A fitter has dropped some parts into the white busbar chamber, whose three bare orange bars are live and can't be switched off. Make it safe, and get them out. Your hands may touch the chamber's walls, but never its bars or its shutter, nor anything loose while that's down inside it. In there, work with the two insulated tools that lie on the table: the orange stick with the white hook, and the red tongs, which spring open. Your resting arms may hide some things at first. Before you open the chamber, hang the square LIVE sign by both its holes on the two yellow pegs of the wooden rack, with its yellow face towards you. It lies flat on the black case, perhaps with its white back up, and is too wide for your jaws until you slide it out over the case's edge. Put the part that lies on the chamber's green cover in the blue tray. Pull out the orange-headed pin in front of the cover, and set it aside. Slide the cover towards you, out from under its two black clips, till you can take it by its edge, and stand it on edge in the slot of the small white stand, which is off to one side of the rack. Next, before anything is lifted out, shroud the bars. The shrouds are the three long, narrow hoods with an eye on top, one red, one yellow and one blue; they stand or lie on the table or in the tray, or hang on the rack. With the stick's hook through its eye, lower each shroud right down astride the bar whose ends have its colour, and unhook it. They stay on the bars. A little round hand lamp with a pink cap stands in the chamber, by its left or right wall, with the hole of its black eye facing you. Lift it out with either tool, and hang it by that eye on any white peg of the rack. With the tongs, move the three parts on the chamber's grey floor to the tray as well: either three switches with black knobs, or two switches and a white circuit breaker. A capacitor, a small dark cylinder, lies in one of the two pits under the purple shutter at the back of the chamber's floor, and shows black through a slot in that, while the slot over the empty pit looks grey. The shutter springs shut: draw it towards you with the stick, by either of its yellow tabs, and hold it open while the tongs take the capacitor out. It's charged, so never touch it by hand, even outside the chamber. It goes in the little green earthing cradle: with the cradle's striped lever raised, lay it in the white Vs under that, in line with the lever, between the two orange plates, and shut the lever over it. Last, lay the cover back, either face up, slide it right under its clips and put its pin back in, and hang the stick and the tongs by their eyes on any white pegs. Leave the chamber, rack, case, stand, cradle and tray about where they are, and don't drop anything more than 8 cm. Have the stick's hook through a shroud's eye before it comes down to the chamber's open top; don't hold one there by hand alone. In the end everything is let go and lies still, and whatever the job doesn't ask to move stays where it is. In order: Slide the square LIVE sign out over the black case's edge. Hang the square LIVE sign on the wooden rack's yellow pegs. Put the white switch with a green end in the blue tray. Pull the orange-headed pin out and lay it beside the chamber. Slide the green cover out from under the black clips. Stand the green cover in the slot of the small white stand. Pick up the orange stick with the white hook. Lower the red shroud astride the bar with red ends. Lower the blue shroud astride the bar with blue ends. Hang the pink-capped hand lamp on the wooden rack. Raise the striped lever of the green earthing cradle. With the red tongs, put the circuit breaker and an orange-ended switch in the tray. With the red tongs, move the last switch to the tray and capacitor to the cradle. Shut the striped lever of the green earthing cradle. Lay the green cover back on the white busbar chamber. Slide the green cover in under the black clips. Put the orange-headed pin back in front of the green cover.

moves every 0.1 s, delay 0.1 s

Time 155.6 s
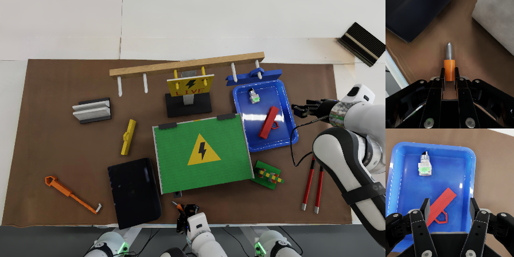C581 R612666301487590542596500529059e611578159 L495713191463589527558499582018e448609087

L500499500499501500527
L500500500499501500517
hold
hold
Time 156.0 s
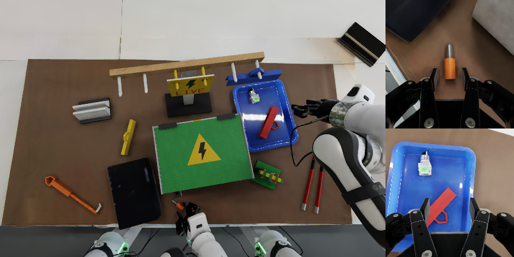C581 R612666301487590542596500529059e611578159 L495713191463589527558499582045e448609087

hold
hold
hold
hold
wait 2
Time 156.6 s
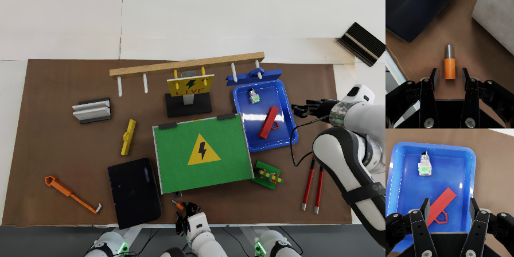C581 R612666301487590542596500529059e611578159 L495713191463589527558500581045e448609087

hold
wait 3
L500486499
L500473498
L499454498500502500507
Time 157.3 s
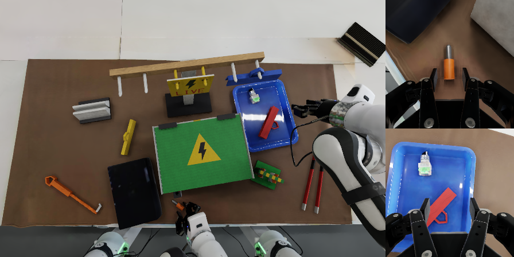C581 R612666301487590542596500529059e611578159 L495711191464590526558500581045e447608087

L497441498500505501507
L491432500501514501506
L487428501501522501500
L482429502502528500500
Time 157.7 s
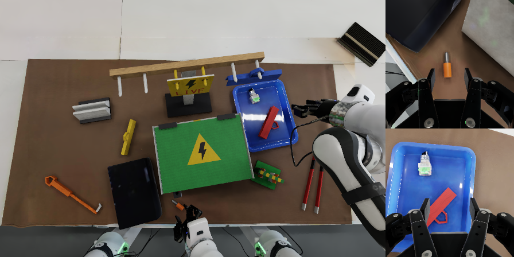C581 R612666301487590542596500529059e611578159 L495694193467590528564500577052e440605085

L478433503502530500500
L477439508503531500500
L479443515504531501500
L485451527505532500500
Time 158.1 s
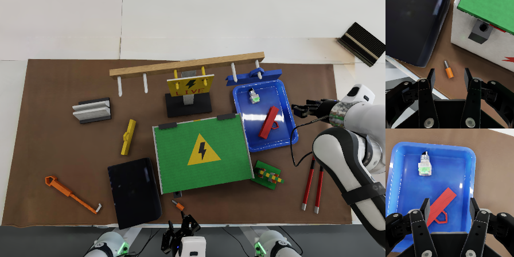C581 R612666301487590542596500529059e611578159 L491670194481591536587498550052e424600083

L489456536506532500500
L495466547506531500500
L500475554506531500500
L508488564504531501500
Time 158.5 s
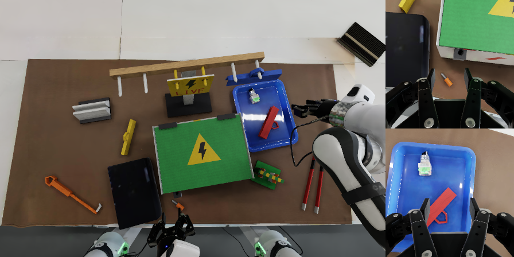C581 R612666301487590542596500529059e611578159 L489657205494590543597495523052e416596085

L515498572502532501500
L521505579501532500500
L525508584500532500500
L528507586499531500500
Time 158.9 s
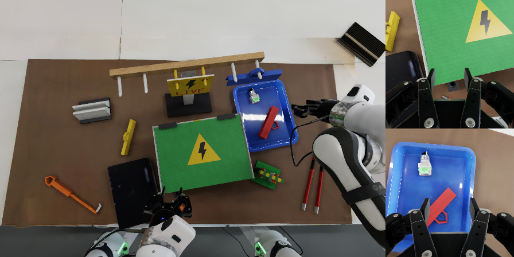C581 R612666301487590542596500529059e611578159 L491654226509588547599495490052e416587098

L531506586499531499500
L534504586500531499500
L537503586501530499500
L544502582501526499500
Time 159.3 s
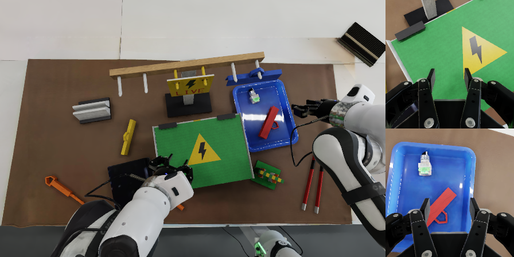C581 R612666301487590542596500529059e611578159 L496655251523588541592494460052e417578126

L551501579501522499500
L555501569501516499500
L555501561501512499500
L547507545500508499500
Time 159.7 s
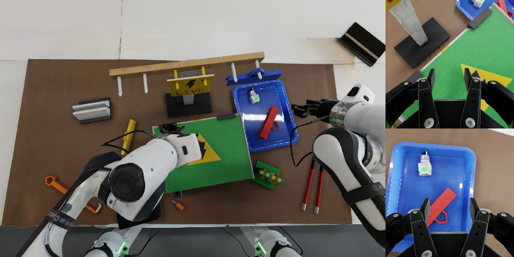C581 R612666301487590542596500529059e611578159 L506656273532588536581494442052e418579153

L540512531500506499500
L530515517500504499500
L522515507
L517511502
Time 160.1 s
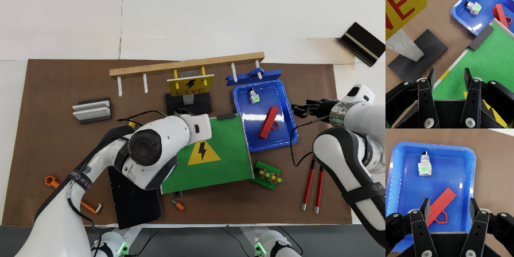C581 R612666301487590542596500529059e611578159 L514661284535588533578493438052e420584169

L514507500
L512503499
L512500499
L511499499
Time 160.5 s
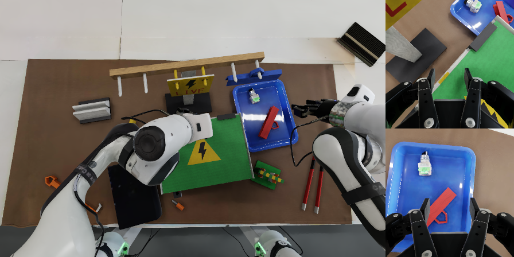C581 R612666301488590542596500529059e611578159 L515664284535588532577492437052e421585172

L511499498
L511499498
L511499498
L510499498
L507500499
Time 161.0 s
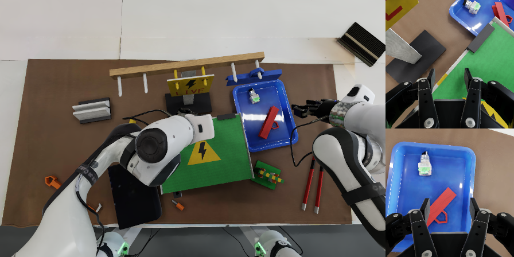C581 R612666300488590542596500529059e611578159 L517663284535588533577494436052e421585172

L503500500
hold
hold
hold
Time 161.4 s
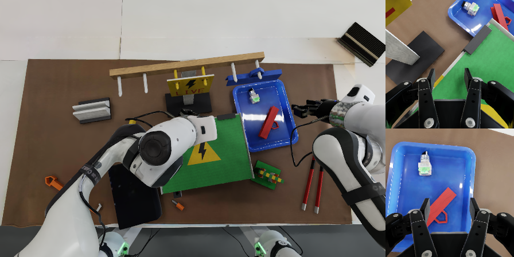C581 R612666300488590542596500529059e611578159 L518663284535587534577493437052e421585172

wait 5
L499505501
L499510500
L499514500
L499517499
L500515492
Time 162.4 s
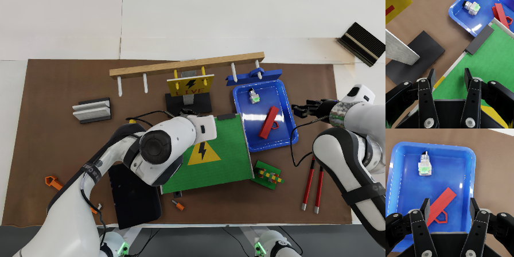C581 R612666300488590542596500529059e611578159 L518665285535587534577493437052e421586173

L501511485
L501506478
L502504472
L500504467
